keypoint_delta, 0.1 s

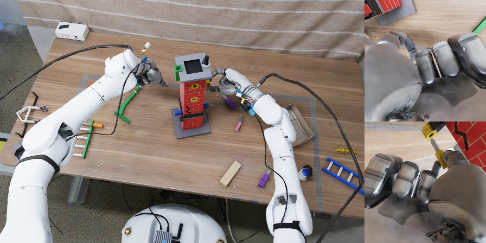R 98 928 662, -80 59 10, -14 -3 -99, 11, tips -44 -152 230, -44 -171 231, -20 -143 135, 1 -143 131, 21 -149 124. L -67 960 673, 43 82 -37, -37 54 76, 0, tips -57 161 212, -58 167 214, -32 149 122, -11 151 120, 9 156 112. Camera 1116, 0 88 48, 100 0 0

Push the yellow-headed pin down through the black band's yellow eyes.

R494502504497498490500499512t500500500i500500500 L500500500t500499500i500500500
